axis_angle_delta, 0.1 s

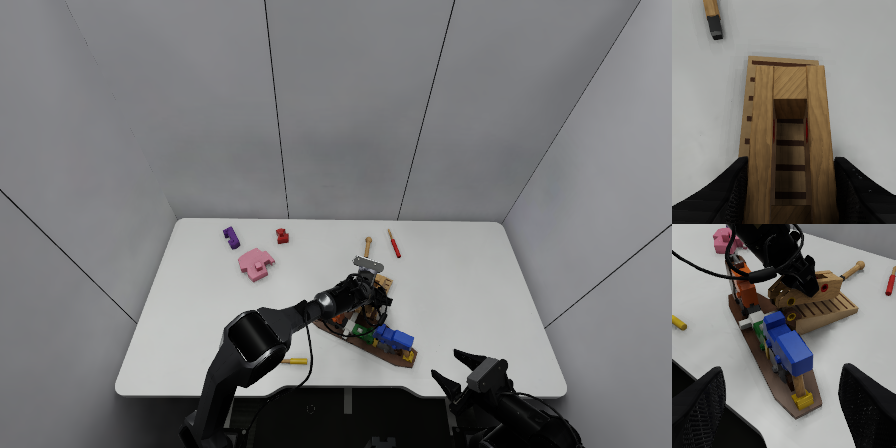R 135 -198 217, 70 55 -45, 61 -79 0, 62. L 370 -60 94, 46 -32 -83, -42 -90 12, 44. Camera -101 59 970, 63 -2 -77, 0 -100 2

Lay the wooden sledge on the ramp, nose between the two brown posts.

right position: 0.0 0.0 0.0; rotation: 0.13 0.14 -0.98 0.1; gripper: 6.2
left position: 0.2 0.4 -0.1; rotation: 0.88 0.05 0.47 0.7; gripper: 0.0
